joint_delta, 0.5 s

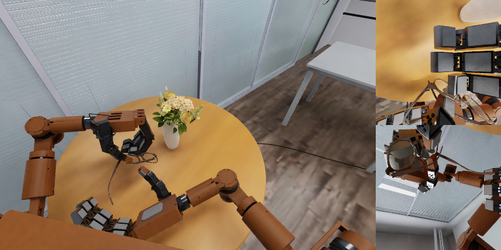R joints 133 -110 -134 -38 98 81 134, 317 249 225, 70 50 51, 71 -41 -57, 114, tips -129 -30 147, -226 -162 111, -203 -195 108, -177 -221 95. L joints -95 -72 -116 104 -98 -91 -138, 387 270 227, -55 -2 -83, 79 -34 -51, 0, tips -137 71 117, -111 79 93, -68 86 98, -47 111 88. Torso joints 576. Base. Head 12 46. Camera 83 12 738, 69 15 -71, 19 -98 -2

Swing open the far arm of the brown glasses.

R513497502507504505504500t500500500m500500500r500500500 Lt500500500i500500500m500500500r501499499 B500500500
